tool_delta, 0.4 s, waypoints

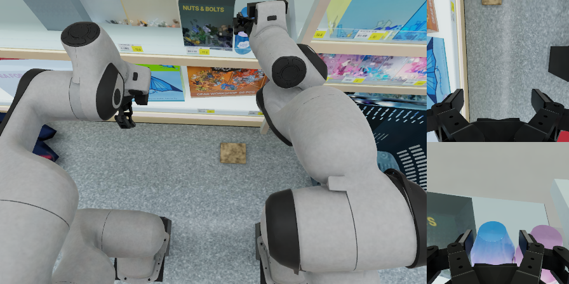R 114 617 614, -13 44 89, 99 0 14, 58. L -228 724 363, 2 100 3, -3 3 -100, 85. Camera 1114, 1 94 34, 100 -1 0

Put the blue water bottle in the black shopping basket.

R503501519500500500499
